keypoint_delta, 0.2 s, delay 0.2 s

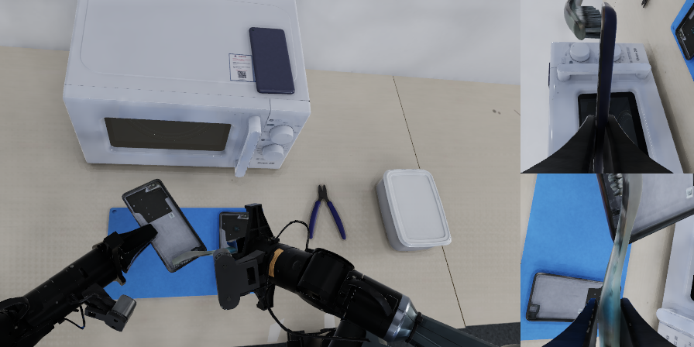R 101 677 185, -38 85 38, -21 -47 85, 14. L -45 671 199, 71 18 68, -15 98 -10, 6. Camera 867, 19 88 43, 98 -21 0

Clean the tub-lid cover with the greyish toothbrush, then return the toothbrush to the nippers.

R487499497500496509504510485 L500500500501494501499506499
